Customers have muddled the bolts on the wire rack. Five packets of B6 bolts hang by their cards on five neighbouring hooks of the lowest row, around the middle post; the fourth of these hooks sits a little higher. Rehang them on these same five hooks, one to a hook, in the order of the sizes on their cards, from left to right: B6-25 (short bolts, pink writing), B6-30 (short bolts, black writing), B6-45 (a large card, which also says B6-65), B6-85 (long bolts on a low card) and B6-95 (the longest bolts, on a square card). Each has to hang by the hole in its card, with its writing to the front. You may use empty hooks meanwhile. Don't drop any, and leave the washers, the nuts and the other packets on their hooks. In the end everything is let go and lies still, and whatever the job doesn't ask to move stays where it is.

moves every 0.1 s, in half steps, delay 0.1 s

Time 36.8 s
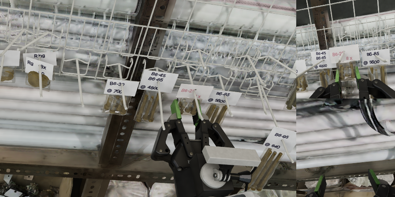C544 R661696430487557581599502515088e639662266 L556653405481477595598500520031e496668251

L504502426
L503500458
L503498460e482518482
L504498452e476520479
L499498436
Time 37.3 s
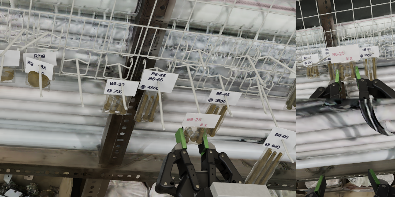C544 R661696430487557581599502515088e639662266 L558653389480478596598500520031e484670244

L487502440
L457506471
L435504488
L440504493
L445504490500504500490
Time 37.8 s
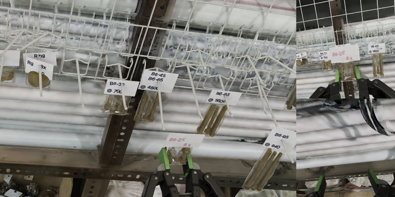C544 R661696430487557581599502515088e639662266 L547654381480478595598500521031e472673239

L441502491
L428506494
L453504491500504502490e453526485
L453502491e451528486
L440500493
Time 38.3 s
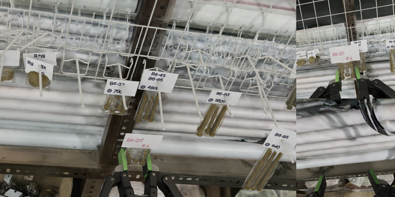C544 R661696430487557581599502515088e639662266 L533655378482478596598500519031e458677235

L426506494
L453504489500504500490
L458502497
L459500507e457494507
L456502511e453488509
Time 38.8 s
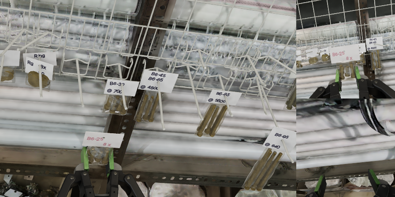C544 R661696430487557581599502515088e639662266 L520656378482478596598500518031e447682234

L480502502
L491498509
L496496520
L495498528e515476506
L498498518e501472510
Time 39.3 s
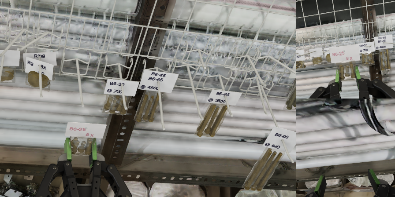C544 R661696430487557581599502515088e639662266 L515656381482478596598500518031e443680235

L499500512
L497496510
L496498514
L496498516e507488505
L497498510e497484506
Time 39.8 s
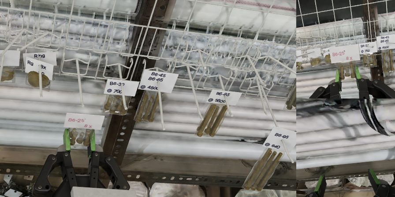C544 R661696430487557581599502515088e639662266 L514656386482478596598500518031e445675236

hold
L500496498
hold
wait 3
L499500512500502500490
L497500524498504500490
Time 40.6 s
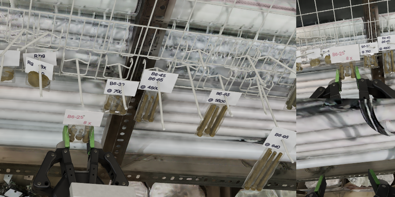C544 R661696430487557581599502515088e639662266 L514656386483478596598500517031e447673237

L496502532
L498502532
L498502536
L495502542
L495504540
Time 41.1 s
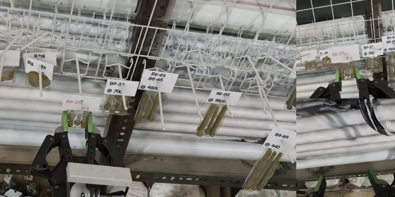C544 R661696430487557581599502515088e639662266 L512656395484479596599500517031e454671238

L501502522
L502502516e511480509
L500502514e507480511
L498502520
L498500518
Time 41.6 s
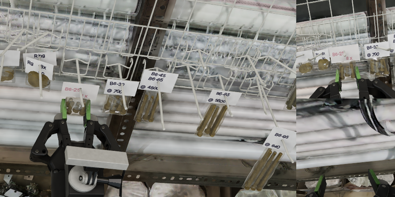C544 R661696430487557581599502515088e639662266 L512657400484479596599500516031e461667239

L500502516
L500504514
L500502514
L501502510
L501502506
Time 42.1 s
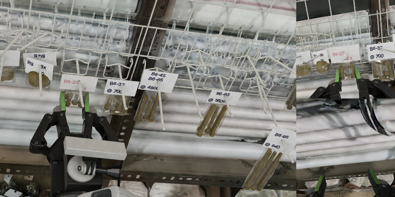C544 R661696430487557581599502515088e639662266 L511657404484479596599500516031e465665241

L504502502
hold
hold
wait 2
L502504500500500500514
L502506500500500500513
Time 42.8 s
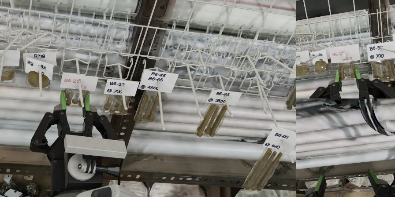C544 R661696430487557581599502515088e639662266 L511657404484479596599500516031e465665241

L500504500500500500513
L498502500500500500507
L503506472
L508508445
L513506425
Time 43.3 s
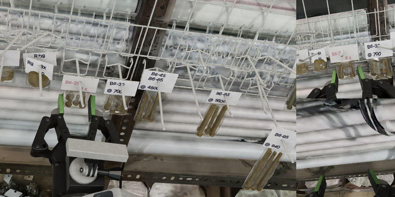C544 R661696430487557581599502515088e639662266 L513658400485479597599500516044e462666241

L514506427
L536508464
L559504491
L571502512502498500500
L571500516
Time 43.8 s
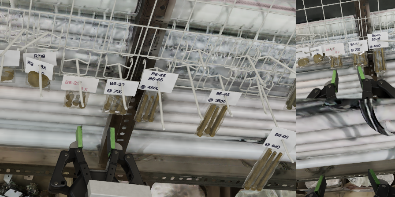C544 R661696430487557581599502515088e639662266 L525659391485478596599500515044e455668239

L570502508502502500500
L544502503
L542500505
L554502506500500500500
L576500509502502500500
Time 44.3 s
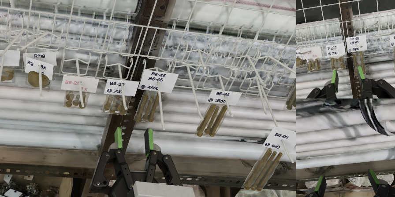C544 R661696430487557581599502515088e639662266 L538659392487477596599501513044e467663242

L547502511
L543502509
L556502502
L574500504502502500500
L547502511e545506513
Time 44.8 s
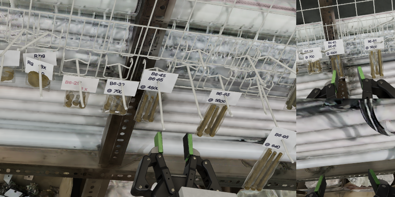C544 R661696430487557581599502515088e639662266 L554659394489476596599501512044e478661247

L537504508
L540502501
L546500501
L533502510500500500500
L525502507
